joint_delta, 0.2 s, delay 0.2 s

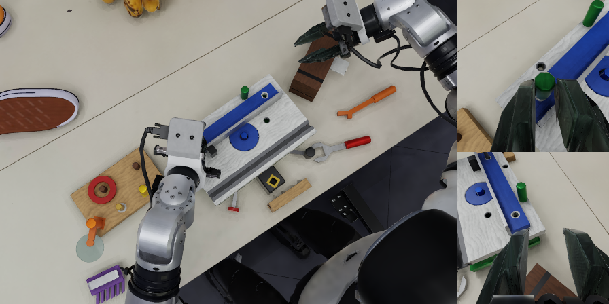R joints -69 -73 49 30 55 16 70, 359 -185 161, 37 76 -53, 90 -43 0, 29. L joints -61 53 -23 -13 -81 70 8, 346 60 136, 55 -55 -62, -70 -71 1, 15. Camera 164 128 771, 20 -15 -97, -59 -81 1

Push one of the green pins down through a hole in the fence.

R500500500500500500500501 L519496483493536475485485
